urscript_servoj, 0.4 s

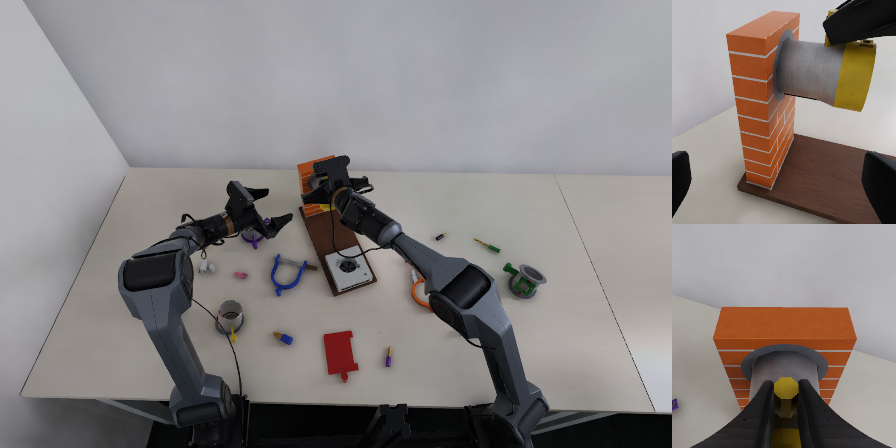R joints 35 127 -111 -45 26 53, 513 82 207, 81 33 -49, 37 -93 0, 13. L joints 9 115 -62 80 -58 -43, 471 213 158, 64 -72 -29, -75 -66 -1, 98. Camera -117 41 929, 57 2 -82, 3 -100 0
servoj([0.6184, 2.2211, -1.9428, -0.7836, 0.4493, 0.9183]) # right
rq_move(222) # right
servoj([0.1592, 1.9985, -1.0821, 1.4034, -1.0148, -0.7427]) # left
rq_move(0) # left

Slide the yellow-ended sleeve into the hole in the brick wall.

servoj([0.6105, 2.2709, -2.0363, -0.7259, 0.4716, 0.8520]) # right
rq_move(254) # right
